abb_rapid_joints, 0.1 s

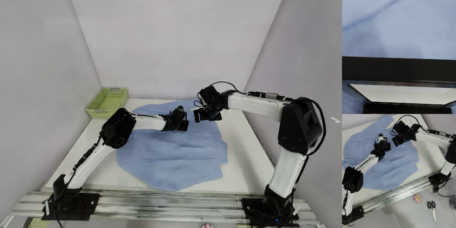R joints 33 106 86 -43 11 20, 398 -180 125, 48 8 -88, -17 98 -1, 93. L joints -50 147 114 -9 -24 -21, 475 -44 14, 75 -24 -62, -31 -95 0, 93. Camera -172 4 652, 75 1 -66, 2 -100 2
T_ROB_R: MoveAbsJ [32.7,106.4,86.0,-42.9,11.1,19.9], vmax, fine, tool0;
T_ROB_R: g_MoveTo 92.8;
T_ROB_L: MoveAbsJ [-49.9,147.5,113.6,-8.9,-23.9,-21.4], vmax, fine, tool0;
T_ROB_L: g_MoveTo 92.9;

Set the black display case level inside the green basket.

T_ROB_R: g_MoveTo 93.4;
T_ROB_L: MoveAbsJ [-50.0,147.5,111.8,-6.4,-23.1,-20.4], vmax, fine, tool0;
T_ROB_L: g_MoveTo 93.4;
